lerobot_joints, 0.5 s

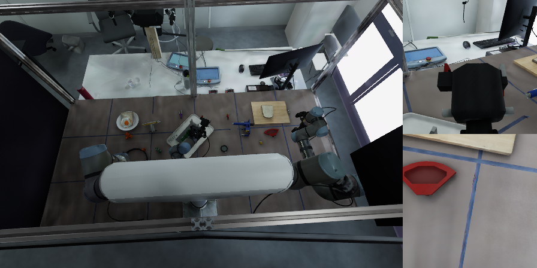R joints 87 -97 97 -91 134 -9, 434 -820 193, -6 -2 -100, 17 -99 1, 87. L joints -21 -133 -83 -143 -63 -42, 525 -61 199, 72 -47 -50, -50 -86 8, 29. Camera -192 -6 1651, 42 -3 -91, -7 -100 0
{"right_j1.pos": 87.0, "right_j2.pos": -97.1, "right_j3.pos": 97.1, "right_j4.pos": -91.3, "right_j5.pos": 133.6, "right_j6.pos": -9.0, "right_grip.pos": 99, "left_j1.pos": -21.1, "left_j2.pos": -133.1, "left_j3.pos": -83.4, "left_j4.pos": -142.9, "left_j5.pos": -63.4, "left_j6.pos": -42.1, "left_grip.pos": 33}

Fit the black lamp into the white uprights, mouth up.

{"right_j1.pos": 87.0, "right_j2.pos": -97.1, "right_j3.pos": 97.1, "right_j4.pos": -91.3, "right_j5.pos": 133.6, "right_j6.pos": -9.0, "right_grip.pos": 100, "left_j1.pos": -21.2, "left_j2.pos": -133.7, "left_j3.pos": -84.0, "left_j4.pos": -141.3, "left_j5.pos": -59.2, "left_j6.pos": -45.5, "left_grip.pos": 0}
